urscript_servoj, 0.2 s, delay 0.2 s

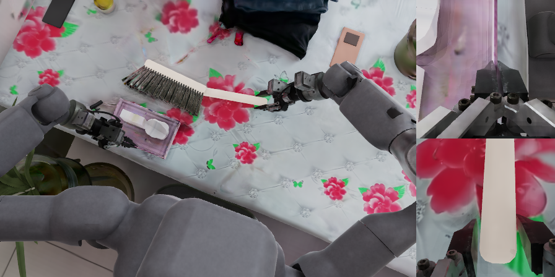R joints -134 -64 69 80 70 12 -49, 462 1 10, -22 61 -77, 94 34 0, 37. L joints -1 23 61 -121 -34 -15 61, 178 304 32, 0 -64 -77, -100 0 0, 3. Camera 114 32 1093, 16 7 -98, 38 -93 0
servoj([-2.3418, -1.1121, 1.2085, 1.3885, 1.2175, 0.2044, -0.8527]) # right
rq_move(149) # right
servoj([-0.0139, 0.3940, 1.0663, -2.1105, -0.5961, -0.2641, 1.0716]) # left
rq_move(246) # left

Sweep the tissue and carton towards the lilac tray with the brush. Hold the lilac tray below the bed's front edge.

rq_move(255) # right
servoj([0.0133, 0.3776, 1.0689, -2.0964, -0.5799, -0.2781, 1.0490]) # left
rq_move(255) # left
